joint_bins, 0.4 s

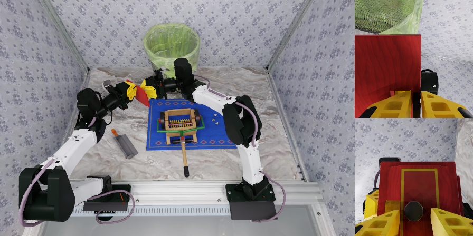R joints 34 125 97 16 -64 89, 375 139 250, -16 98 -9, -15 -12 -98, 30. L joints -3 68 37 30 40 -100, 360 179 288, 74 -68 -3, 15 11 98, 8. Camera -112 -2 853, 50 0 -87, 0 -100 -1

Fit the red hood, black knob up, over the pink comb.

130 130 131 128 130 129 85 128 128 128 128 128 128 0
